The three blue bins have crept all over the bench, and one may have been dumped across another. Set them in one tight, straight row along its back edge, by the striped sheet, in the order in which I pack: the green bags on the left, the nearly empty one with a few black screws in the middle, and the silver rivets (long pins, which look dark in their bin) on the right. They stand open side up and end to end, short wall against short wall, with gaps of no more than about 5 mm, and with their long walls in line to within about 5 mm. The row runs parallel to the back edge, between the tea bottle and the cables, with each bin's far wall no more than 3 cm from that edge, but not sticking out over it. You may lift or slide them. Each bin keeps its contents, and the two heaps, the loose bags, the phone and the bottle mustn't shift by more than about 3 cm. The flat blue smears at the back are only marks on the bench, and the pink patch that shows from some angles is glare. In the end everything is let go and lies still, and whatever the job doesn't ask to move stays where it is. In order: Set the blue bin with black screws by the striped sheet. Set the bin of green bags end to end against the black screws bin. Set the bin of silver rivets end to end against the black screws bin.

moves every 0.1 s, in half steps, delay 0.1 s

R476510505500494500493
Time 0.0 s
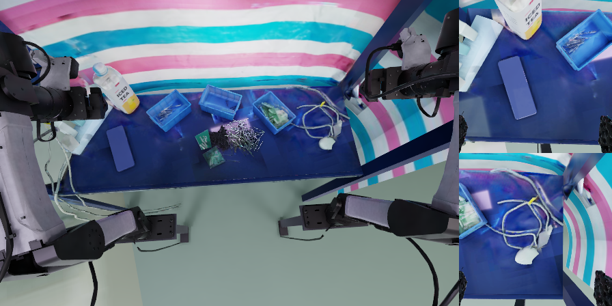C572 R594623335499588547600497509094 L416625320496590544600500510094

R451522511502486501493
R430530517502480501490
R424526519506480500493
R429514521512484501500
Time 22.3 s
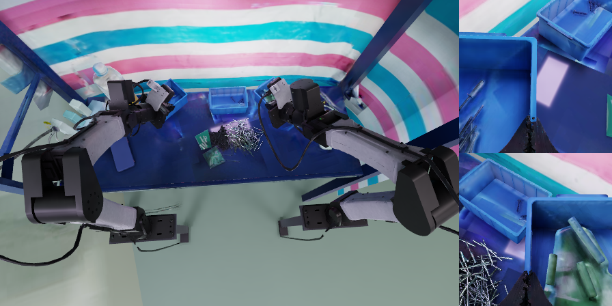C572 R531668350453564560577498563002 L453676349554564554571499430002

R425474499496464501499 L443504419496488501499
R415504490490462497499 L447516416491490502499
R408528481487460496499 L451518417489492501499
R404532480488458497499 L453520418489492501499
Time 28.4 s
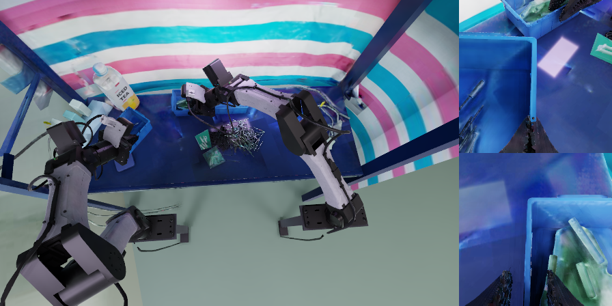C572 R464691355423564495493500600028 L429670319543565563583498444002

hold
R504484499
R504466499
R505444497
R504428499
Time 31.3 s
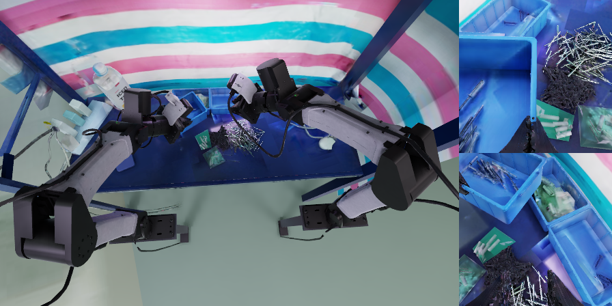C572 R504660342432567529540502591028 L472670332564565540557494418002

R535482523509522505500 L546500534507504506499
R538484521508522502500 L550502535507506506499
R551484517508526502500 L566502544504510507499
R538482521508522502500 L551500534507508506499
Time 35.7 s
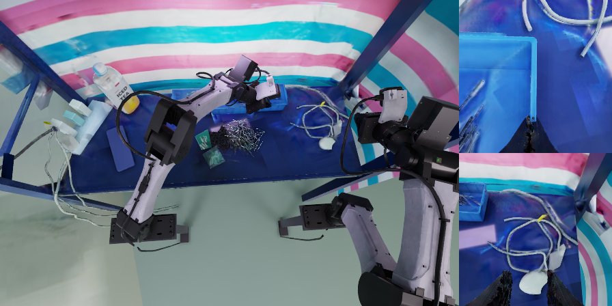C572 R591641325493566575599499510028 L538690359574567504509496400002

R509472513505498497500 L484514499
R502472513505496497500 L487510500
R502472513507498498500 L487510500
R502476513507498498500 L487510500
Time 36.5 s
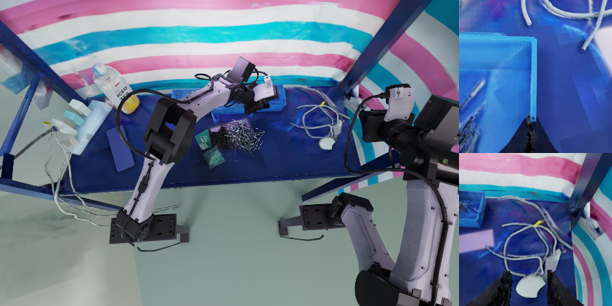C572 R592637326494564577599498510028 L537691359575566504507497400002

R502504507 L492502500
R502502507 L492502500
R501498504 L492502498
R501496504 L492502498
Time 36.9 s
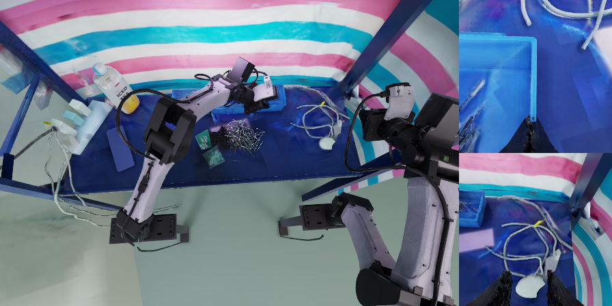C572 R592638326493564576599498510028 L537691359575566503506498400002

R501496502 L492504500
R501496502 L494502500
R501496502 L496502501
R501496502 L496502501
hold
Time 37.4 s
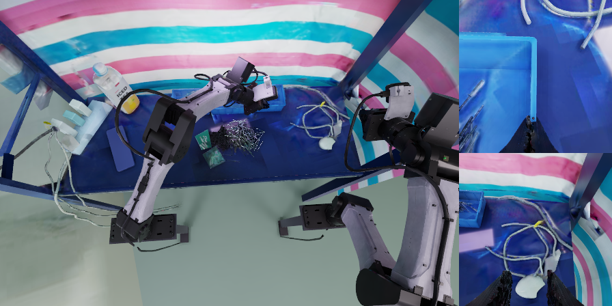C572 R592638326493564576599498510028 L537691359575566504507498400002

hold
hold
hold
hold
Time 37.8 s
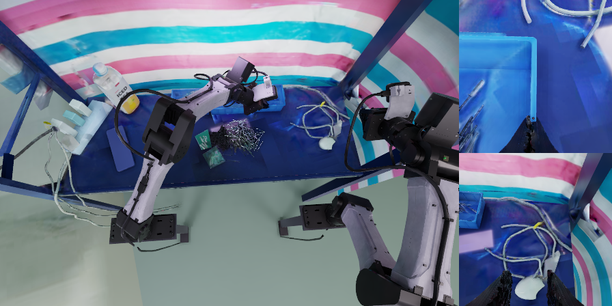C572 R592637327494564577599497510028 L536691359574567504507498400002

L500502500500500500532
L500502500500500500532
L504498499499502498521
L511492499502504494500
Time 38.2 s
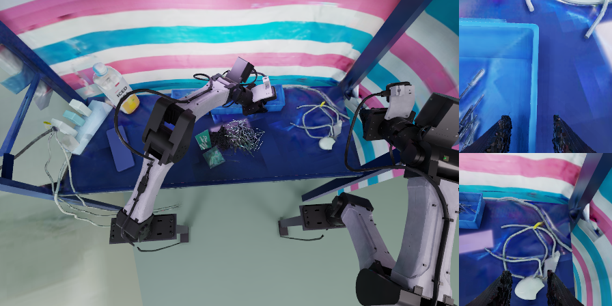C572 R592637327494564577599497510028 L535693359572570504509497400032

L511490499502504494500
L513490500502504494500
L509470498502504494500
L507448496502504494500
L503416490502504494500
L500388487502502494500
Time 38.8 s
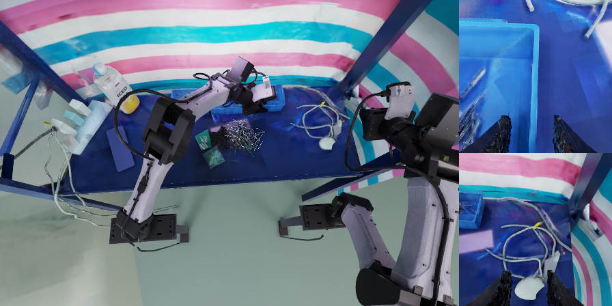C572 R592637327494564577599497510028 L534691359571570504509496400032

L493362481502504492500
L488352476502504492500
L477358464500504494500
L467372455
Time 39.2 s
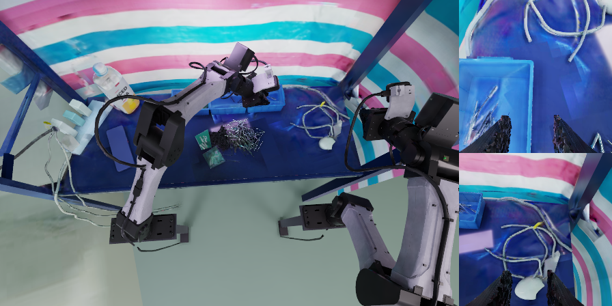C572 R592637327494564577599497510028 L534674357573568506509499400032

L473416465
L484454477
L494486486
L499498489
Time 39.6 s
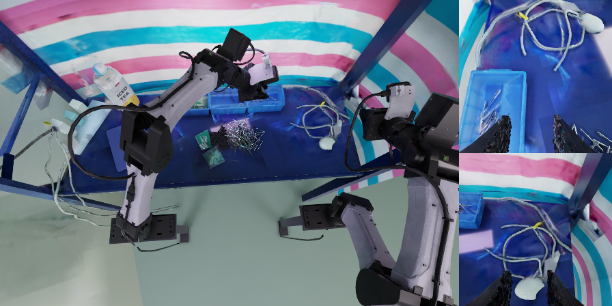C572 R592637327494564577599497510028 L530661354573568506508499400032

L500496492
L502494494
L501494496
L501494498
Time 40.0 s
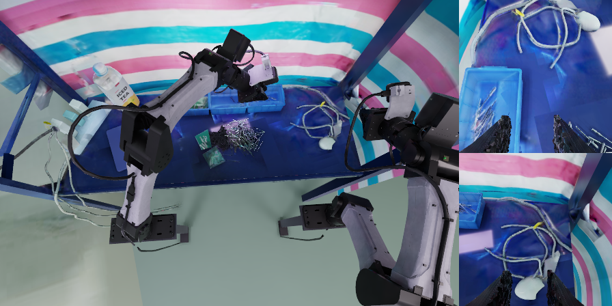C572 R592637327494564577599497510028 L530661353573568504508497400032

L502494501
L502496501
hold
hold
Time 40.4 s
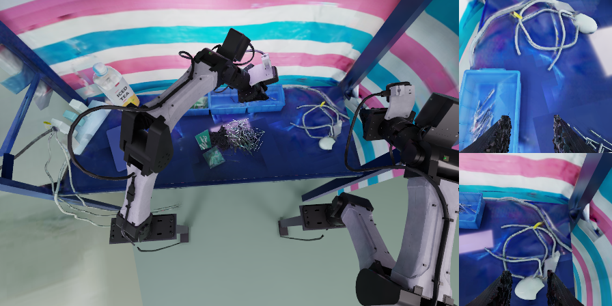C572 R592637327494564577599497510028 L530661353574567503507497400032

hold
hold
hold
hold
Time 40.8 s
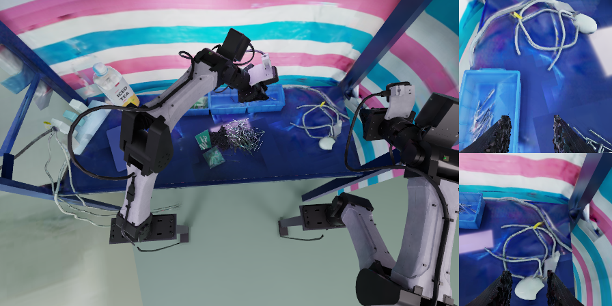C572 R592637327494564577599497510028 L530661353574567503507497400032

hold
hold
hold
hold
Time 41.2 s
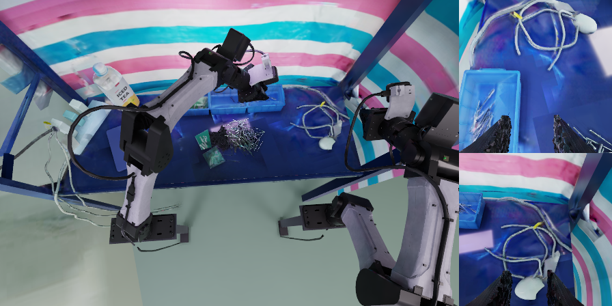C572 R592637327494564577599497510028 L530661353574567503507497400032

hold
hold
hold
hold
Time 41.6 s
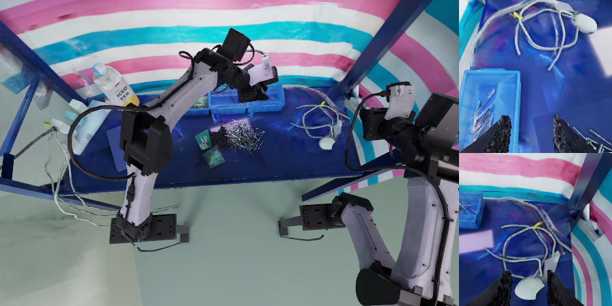C572 R592637327494564577599497510028 L530661353574567503507497400032

done
